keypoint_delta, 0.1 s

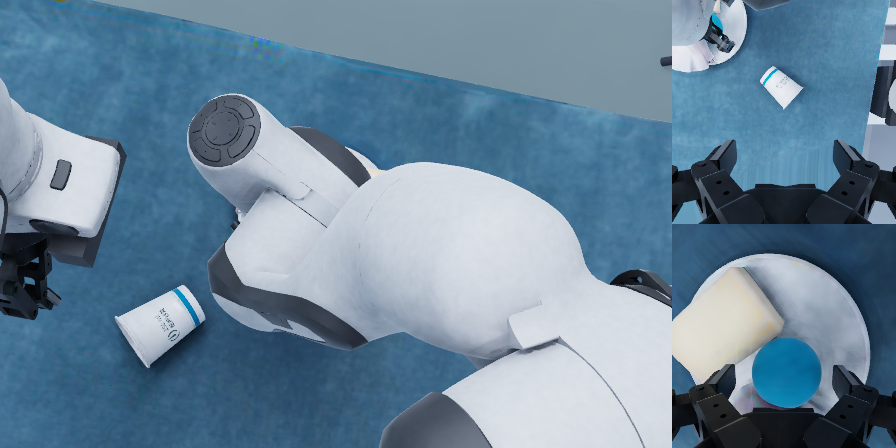R -48 955 388, 15 98 15, -76 22 -61, 85. L -242 685 244, 0 100 1, -18 1 -98, 85. Camera 1003, 0 93 37, 100 0 0

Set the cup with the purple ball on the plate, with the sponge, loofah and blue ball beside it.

R500501500497502501497499500
